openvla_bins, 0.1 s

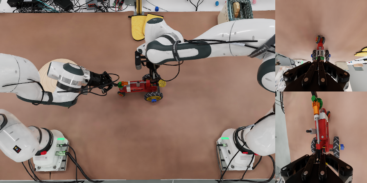R 84 -60 974, 3 67 74, -4 -74 67, 14. L -126 -37 975, 75 18 64, -8 -93 35, 0. Camera 1045, -1 -36 -93

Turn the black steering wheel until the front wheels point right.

128 128 128 128 128 128 0 128 128 128 128 128 128 1
